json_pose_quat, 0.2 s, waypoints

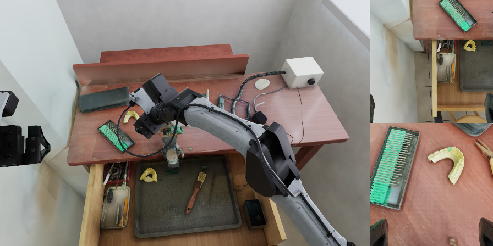R 484 123 93, 40 50 -77, 79 -62 0, 83. L 271 348 318, 46 -1 -89, -1 -100 1, 98. Camera -2 50 727, 59 -7 -81, -12 -99 0
{"right": {"position": [0.484, 0.123, 0.093], "rotation": [0.147, -0.846, -0.411, -0.307], "gripper": 0.083}, "left": {"position": [0.271, 0.348, 0.318], "rotation": [0.005, 0.971, -0.005, 0.237], "gripper": 0.098}}

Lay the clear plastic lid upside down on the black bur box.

{"right": {"position": [0.492, 0.092, 0.141], "rotation": [0.170, -0.814, -0.454, -0.320], "gripper": 0.084}}
